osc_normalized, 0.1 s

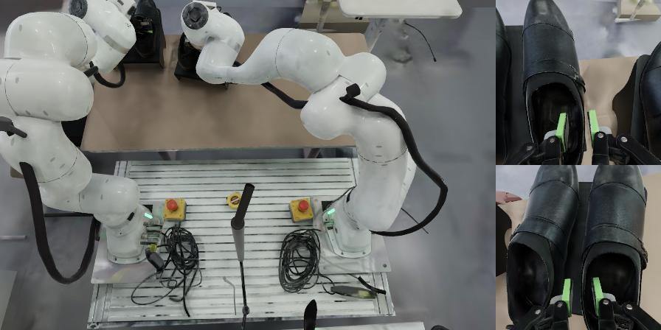R 585 124 172, 54 5 -84, -7 -99 -10, 22. L 674 358 179, 62 -23 -75, -8 -97 23, 23. Camera -250 -1 986, 40 -3 -92, -2 -100 2

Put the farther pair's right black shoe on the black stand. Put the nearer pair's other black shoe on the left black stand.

[-0.039, -0.018, 0.108, -0.004, -0.003, -0.009, 0.06, -0.057, 0.039, 0.088, 0.000, 0.007, -0.009, -0.12]
